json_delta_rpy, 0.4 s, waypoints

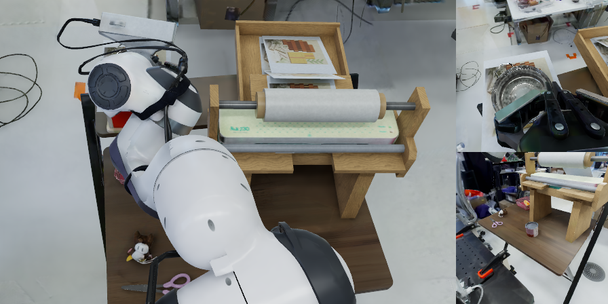R 875 267 275, 73 -12 -67, -17 -99 0, 8. Camera 136 190 1093, 54 -7 -84, -4 -100 6

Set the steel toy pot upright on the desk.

{"arm": {"position": {"x": -2.5, "y": 0.3, "z": 54.7}, "rotation": {"roll": -0.3, "pitch": 0.4, "yaw": 0.0}, "grip": 0.01}}
